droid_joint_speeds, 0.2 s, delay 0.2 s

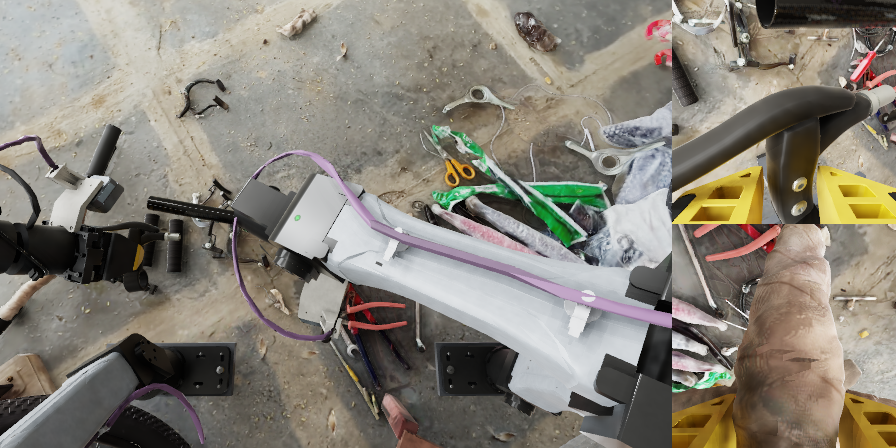R joints 61 104 76 -67 6 -105, 167 -10 278, 6 -12 -99, 24 96 -11, 45. L joints 31 70 50 -75 24 44, 171 297 317, 13 -39 -91, -22 -91 36, 23. Camera 84 0 799, 26 0 -97, 0 -100 0

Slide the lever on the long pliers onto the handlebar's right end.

[0.00, 0.00, 0.00, 0.00, 0.00, 0.00, 1.00, -0.02, 0.00, 0.02, -0.01, -0.02, -0.01, 1.00]
